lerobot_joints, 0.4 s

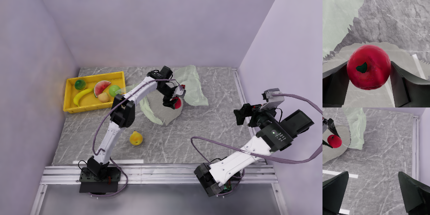R joints -62 47 74 -73 -65 -43, 187 -349 345, 94 16 -31, 17 -99 2, 84. L joints -35 146 135 -60 46 69, 392 -92 79, -23 -72 -65, -93 35 -6, 63. Camera -177 8 952, 52 -1 -85, -1 -100 1
{"right_j1.pos": -62.5, "right_j2.pos": 46.8, "right_j3.pos": 74.5, "right_j4.pos": -73.3, "right_j5.pos": -64.6, "right_j6.pos": -43.1, "right_grip.pos": 98, "left_j1.pos": -35.5, "left_j2.pos": 145.5, "left_j3.pos": 135.1, "left_j4.pos": -60.2, "left_j5.pos": 46.0, "left_j6.pos": 69.0, "left_grip.pos": 73}

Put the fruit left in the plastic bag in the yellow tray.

{"right_j1.pos": -62.5, "right_j2.pos": 46.8, "right_j3.pos": 74.5, "right_j4.pos": -73.3, "right_j5.pos": -64.6, "right_j6.pos": -43.1, "right_grip.pos": 98, "left_j1.pos": -35.6, "left_j2.pos": 145.4, "left_j3.pos": 135.7, "left_j4.pos": -60.3, "left_j5.pos": 46.8, "left_j6.pos": 69.2, "left_grip.pos": 64}
